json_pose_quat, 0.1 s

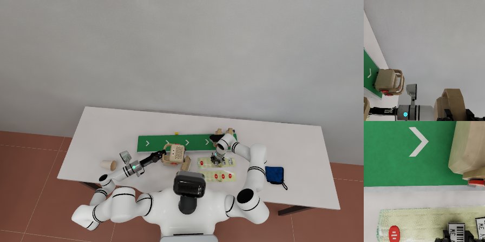R 339 -197 24, 0 -1 -100, 1 -100 1, 25. L 293 128 307, 50 -87 0, 2 1 100, 22. Camera -120 2 1398, 49 2 -87, 1 -100 -2
{"right": {"position": [0.339, -0.197, 0.024], "rotation": [0.003, 1.000, 0.007, 0.001], "gripper": 0.025}, "left": {"position": [0.293, 0.128, 0.307], "rotation": [0.685, 0.681, 0.189, 0.175], "gripper": 0.022}}

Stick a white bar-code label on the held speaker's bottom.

{"right": {"position": [0.338, -0.190, 0.062], "rotation": [-0.054, 0.998, 0.002, 0.009], "gripper": 0.014}, "left": {"gripper": 0.001}}
